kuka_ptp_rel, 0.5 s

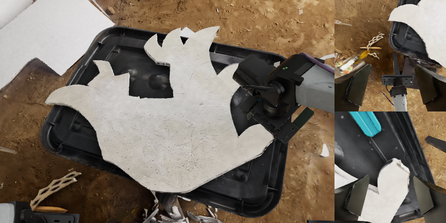R joints 41 106 79 -65 19 87, 267 -204 66, 20 -27 -94, -73 -68 4, 87. L joints 12 86 111 -87 6 10, 278 447 302, 47 -1 -88, 0 -100 1, 87. Camera -1 0 709, 44 8 -90, 3 -100 -8

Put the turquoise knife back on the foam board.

R: PTP_REL {A1 -7.61, A2 -1.34, A3 -6.22, A4 28.13, A5 8.81, A6 -37.14}
R: GRIP(87.0)
